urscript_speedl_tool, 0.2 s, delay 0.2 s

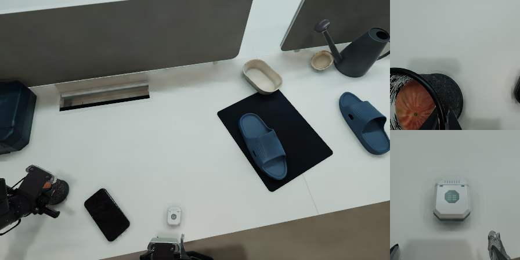R -74 709 -34, 4 58 81, 100 -1 -4, 65. L -442 668 99, 5 87 49, 89 19 -42, 7. Camera 761, 0 91 42, 100 0 0

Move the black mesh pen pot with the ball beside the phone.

speedl(in_tool([0.000, 0.000, 0.000, 0.00, 0.00, 0.00]), a=5) # right
rq_move(67) # right
speedl(in_tool([0.001, 0.001, 0.002, 0.00, 0.00, 0.00]), a=5) # left
rq_move(255) # left
